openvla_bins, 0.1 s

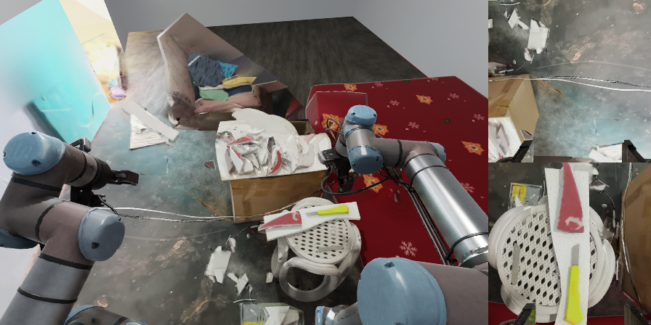R 332 76 914, 2 67 74, -17 -72 67, 87. L -363 57 716, 0 24 97, -100 2 -1, 88. Camera 974, -2 -66 -75

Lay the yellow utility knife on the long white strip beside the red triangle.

128 128 128 128 128 128 255 128 128 128 128 128 128 255
